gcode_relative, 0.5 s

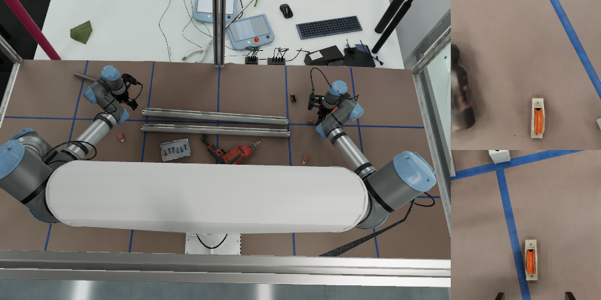R 616 -563 51, 0 0 -100, 98 -20 -1, 62. L 672 497 47, 0 0 -100, -47 -88 0, 88. Camera -187 -30 1598, 36 -1 -93, 1 -100 2

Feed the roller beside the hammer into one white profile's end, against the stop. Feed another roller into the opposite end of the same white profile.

T1 G91 G1 X-1.8 Y2.5 Z-12.8 A-0.1 B-0.2 C0.7 S27.9
T2 G91 G1 X0.0 Y0.0 Z-11.8 A0.1 B0.0 C-1.2 S27.7
